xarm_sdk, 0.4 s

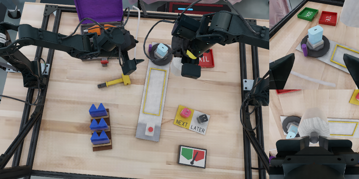R 83 -130 189, 1 21 -98, -100 5 0, 19. L 132 39 117, 29 -77 -57, -94 -35 0, 79. Camera -258 27 964, 26 2 -97, 8 -100 0
right.set_servo_cartesian([83.5, -130.1, 188.8, -179.9, 12.0, -93.0])
right.set_gripper_position(199)
left.set_servo_cartesian([132.0, 39.4, 116.7, 179.9, -55.1, -69.3])
left.set_gripper_position(846)

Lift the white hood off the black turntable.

right.set_servo_cartesian([50.8, -170.7, 174.4, -180.4, 11.6, -94.1])
right.set_gripper_position(66)
left.set_servo_cartesian([132.1, 39.3, 116.9, 180.1, -55.2, -69.5])
left.set_gripper_position(850)
